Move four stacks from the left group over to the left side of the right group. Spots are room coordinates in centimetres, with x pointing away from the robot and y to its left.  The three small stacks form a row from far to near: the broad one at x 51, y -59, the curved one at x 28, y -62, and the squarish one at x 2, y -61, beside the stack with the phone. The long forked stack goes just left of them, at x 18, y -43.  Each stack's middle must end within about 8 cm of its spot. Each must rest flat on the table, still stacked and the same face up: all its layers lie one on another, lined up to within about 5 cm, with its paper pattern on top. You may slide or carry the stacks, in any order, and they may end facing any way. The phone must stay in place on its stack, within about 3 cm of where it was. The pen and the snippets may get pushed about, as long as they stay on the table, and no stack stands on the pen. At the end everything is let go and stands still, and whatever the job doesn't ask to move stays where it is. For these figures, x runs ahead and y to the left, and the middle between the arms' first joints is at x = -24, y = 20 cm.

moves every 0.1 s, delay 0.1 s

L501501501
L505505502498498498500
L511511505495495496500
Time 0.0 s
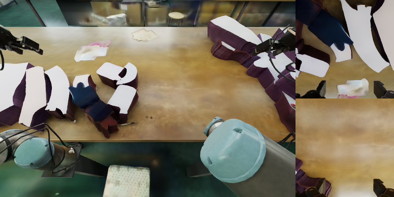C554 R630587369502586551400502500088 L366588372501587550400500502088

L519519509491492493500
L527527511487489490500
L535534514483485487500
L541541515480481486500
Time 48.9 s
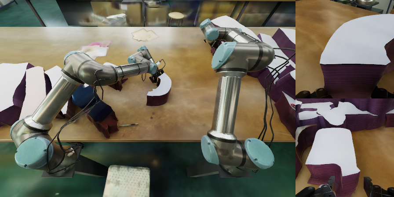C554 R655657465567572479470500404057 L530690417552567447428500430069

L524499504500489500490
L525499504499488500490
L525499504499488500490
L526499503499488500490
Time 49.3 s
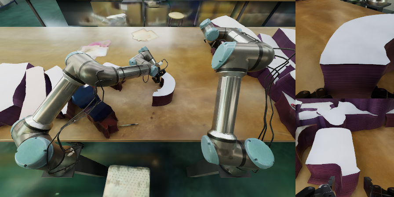C554 R655657465567572479471500404057 L535690418557567452435500424069

L523499503500489500490
L523499502500489500490
L524499502500489500490
L525499502500489500490
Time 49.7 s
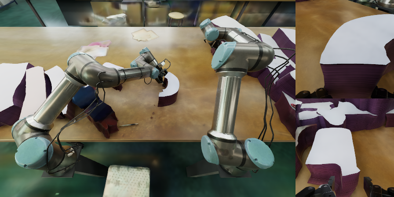C554 R655657465567572480471500404057 L541690419561567458443500418069

L525499502500488500490
L526499503500488500490
L523499502500489500490
L517499501499492500490
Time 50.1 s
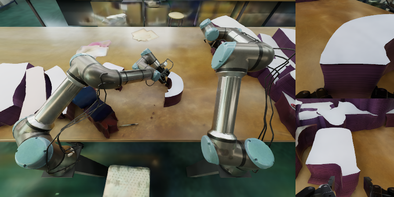C554 R655657465567572480471500404057 L547690420565567464451500413069

L511499500499495500490
L507499500499497500490
L504499499
L503499499500499500519
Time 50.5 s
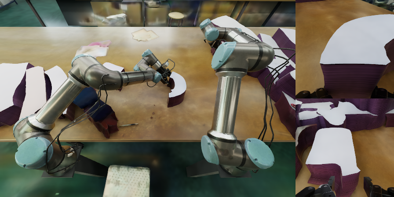C554 R655657465567572480471500404057 L550690420567567467456500410069

L502499499500500500519
L502499499500500500519
L501499499500500500519
L501499499500500500519
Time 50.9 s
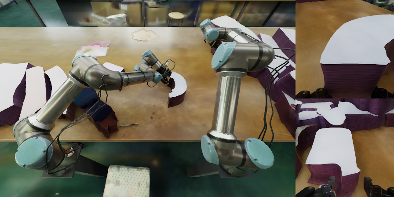C554 R655657465567572480471500404057 L550690420567567467456500410076

L500499500500500500505
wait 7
L497494502
L494489503
L491484505
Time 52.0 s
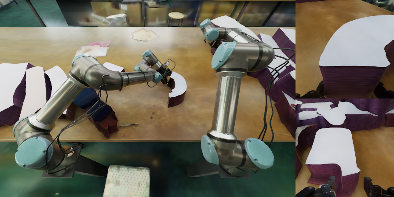C554 R655657465567572480471500404057 L550690420567567467456500410088

L489482505
L488480505
L488480505
L488479505
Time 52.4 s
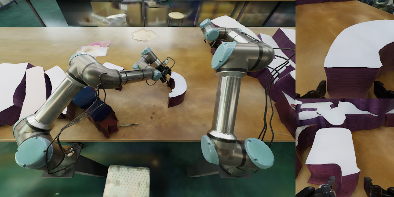C554 R655657465567572480471500404057 L548685421567567467456500410088

L488480505
L490479504
L493478503
L495477502
